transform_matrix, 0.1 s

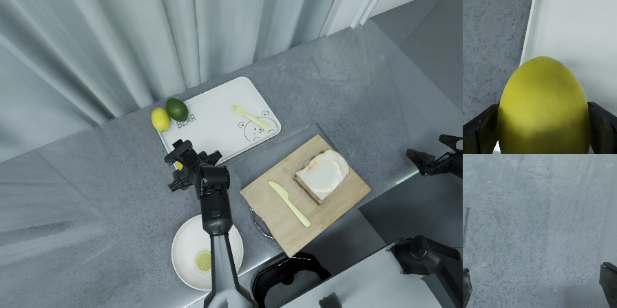R 251 -380 153, 82 -5 -57, -6 -100 0, 99. L 493 208 87, 50 15 -86, 23 -97 -3, 58. Camera 251 194 763, 32 -15 -94, -44 -90 0
right matrix: 0.570 -0.063 0.819 0.251 -0.034 -0.998 -0.053 -0.380 0.821 0.003 -0.571 0.153; gripper: 0.099
left matrix: 0.836 0.232 0.497 0.493 0.182 -0.972 0.146 0.208 0.517 -0.031 -0.855 0.087; gripper: 0.058

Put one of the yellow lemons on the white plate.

right matrix: 0.569 -0.063 0.820 0.251 -0.032 -0.998 -0.054 -0.380 0.822 0.004 -0.570 0.153
left matrix: 0.861 0.154 0.485 0.454 0.117 -0.987 0.107 0.208 0.495 -0.036 -0.868 0.084; gripper: 0.051
